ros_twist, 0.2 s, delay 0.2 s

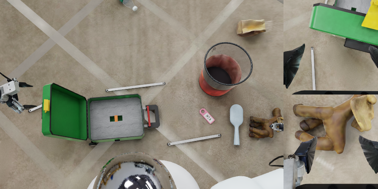R 271 -724 110, 22 3 -98, -23 -97 -8, 62. L 472 411 376, 14 -60 -79, -97 -23 1, 92. Camera 99 -10 1425, 30 -3 -95, -10 -99 0

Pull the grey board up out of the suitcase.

right_twist: {linear: {x: 0.091, y: 0.313, z: 0.030}, angular: {x: -0.04, y: 0.05, z: 0.19}}
right_gripper: {position: 0.045}
left_twist: {linear: {x: 0.194, y: -0.045, z: 0.024}, angular: {x: 0.01, y: -0.03, z: 1.00}}
left_gripper: {position: 0.092}
